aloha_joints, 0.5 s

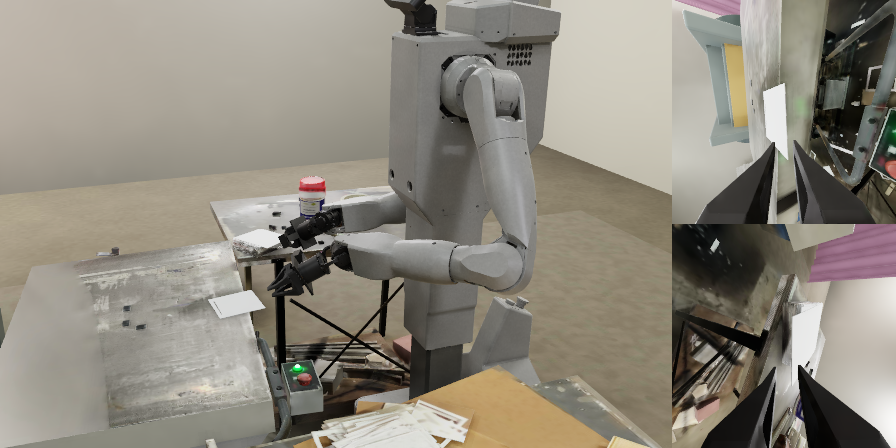R joints 28 7 -9 112 85 -46 23, 355 -397 54, 45 -70 -55, 30 -46 83, 25. L joints 8 37 -51 -107 -49 37 16, 518 57 105, 84 -24 -49, -50 2 -87, 22. Torso joints -240. Base. Camera 946 1769 932, -31 -89 -34, -94 33 0
[0.137, 0.644, -0.894, -1.874, -0.847, 0.653, 0.276, 0.24, 0.488, 0.129, -0.154, 1.947, 1.491, -0.803, 0.407, 0.28, -0.240, 0.000, 0.000, 0.000]

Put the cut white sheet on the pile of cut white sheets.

[0.064, 0.602, -0.839, -1.860, -0.887, 0.636, 0.191, 0.28, 0.488, 0.127, -0.156, 1.951, 1.491, -0.803, 0.406, 0.28, -0.240, 0.000, 0.000, 0.000]
